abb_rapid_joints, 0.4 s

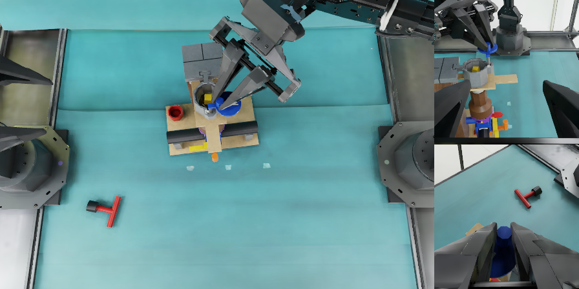R joints -29 4 5 67 70 -95, 44 0 307, -63 66 -42, 70 71 8, 10. L joints 1 -66 44 -2 28 1, 0 231 404, 0 -99 -13, -100 1 0, 61. Camera -158 -3 784, 26 2 -96, 0 -100 -2
T_ROB_R: MoveAbsJ [-28.6,4.0,4.6,67.0,70.0,-95.4], vmax, fine, tool0;
T_ROB_R: g_MoveTo 10.2;
T_ROB_L: MoveAbsJ [0.5,-66.0,43.9,-2.0,28.1,1.4], vmax, fine, tool0;
T_ROB_L: g_MoveTo 61.1;

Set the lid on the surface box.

T_ROB_R: MoveAbsJ [-28.3,4.4,4.8,66.8,69.9,-96.3], vmax, fine, tool0;
T_ROB_R: g_MoveTo 0.0;
T_ROB_L: g_MoveTo 62.1;
